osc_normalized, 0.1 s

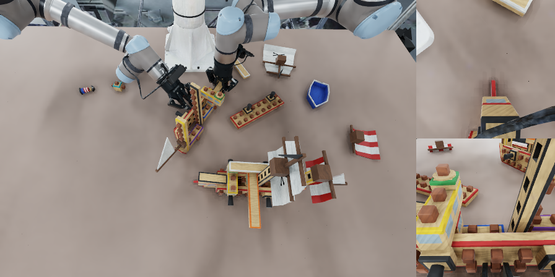R 347 -4 25, 46 62 -63, 81 -59 0, 22. L 276 118 51, 2 0 -100, 59 81 1, 32. Camera 803 7 704, -42 7 -91, 6 100 5

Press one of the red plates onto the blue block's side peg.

[-0.004, -0.021, 0.087, 0.001, 0.010, 0.009, 0.49, 0.000, 0.000, 0.000, 0.000, 0.000, 0.000, 1.00]
